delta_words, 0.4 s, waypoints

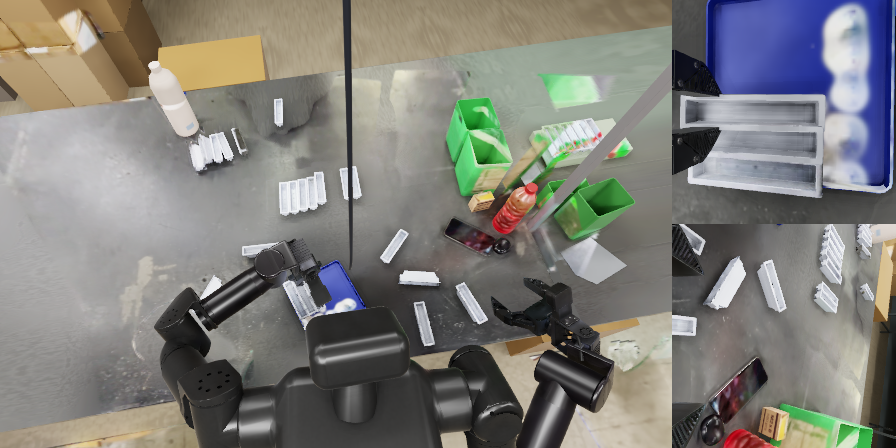R 438 1032 337, -36 58 73, 89 -3 46, 103. L -123 1208 427, -6 99 11, -88 0 -47, 28. Camera 1268, -2 89 46, 100 2 0

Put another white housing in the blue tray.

L down 1 near 1 tipaway 0 open 15
